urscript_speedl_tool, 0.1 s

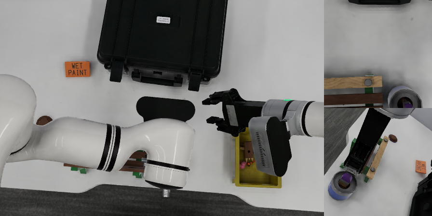R 102 802 186, -66 72 23, -25 -49 83, 35. L 10 866 89, 0 100 9, 100 0 -7, 10. Camera 975, 0 97 23, 100 0 0

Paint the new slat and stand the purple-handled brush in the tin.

speedl(in_tool([0.000, 0.000, 0.000, 0.00, 0.00, 0.00]), a=5) # right
rq_move(109) # right
speedl(in_tool([0.002, 0.010, 0.010, 0.00, 0.00, 0.00]), a=5) # left
rq_move(255) # left
